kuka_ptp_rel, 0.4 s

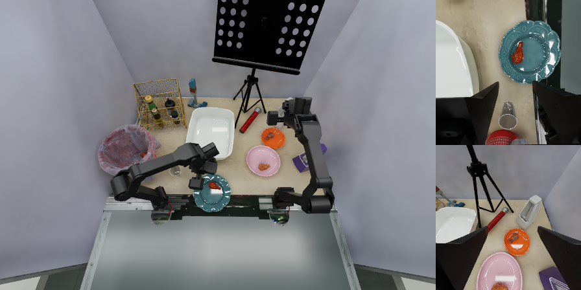R joints 1 71 75 -43 0 0, 360 -300 293, 78 1 -63, 2 -100 0, 86. L joints -60 79 65 -71 2 38, 116 90 140, 1 -11 -99, -99 14 -3, 59. Camera -166 13 950, 48 0 -88, 0 -100 0

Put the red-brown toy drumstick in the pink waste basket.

L: PTP_REL {A1 -8.18, A2 5.15, A3 -3.47, A4 7.16, A5 -1.96, A6 8.30}
L: GRIP(59.7)
